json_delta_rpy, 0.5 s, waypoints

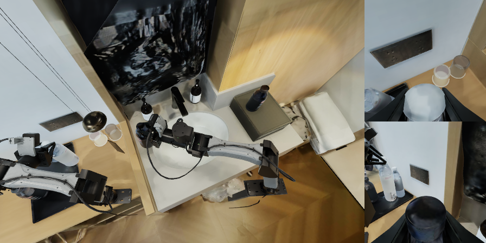R 217 188 238, 38 92 -6, 92 -38 -3, 35. L 176 568 218, 85 -3 -53, -7 -100 -6, 36. Camera -102 46 889, 46 -3 -89, -6 -100 0

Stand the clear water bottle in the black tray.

{"right": {"position": {"x": 30.8, "y": 9.5, "z": 7.9}, "rotation": {"roll": 2.5, "pitch": 0.8, "yaw": -15.5}, "grip": 0.00}, "left": {"position": {"x": -33.0, "y": 48.5, "z": -19.8}, "rotation": {"roll": -2.1, "pitch": -0.6, "yaw": 6.7}, "grip": 0.00}}
